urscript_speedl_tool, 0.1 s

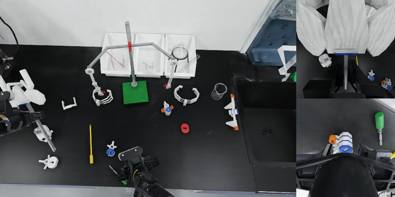R -51 789 131, -20 87 45, -92 0 -40, 48. L -383 599 254, 11 82 56, 97 -21 11, 5. Camera 839, 0 88 47, 100 0 0

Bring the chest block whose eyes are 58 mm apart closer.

speedl(in_tool([0.000, 0.000, 0.000, 0.00, 0.00, 0.00]), a=5) # right
rq_move(124) # right
speedl(in_tool([0.000, 0.000, 0.000, 0.00, 0.00, 0.00]), a=5) # left
rq_move(255) # left
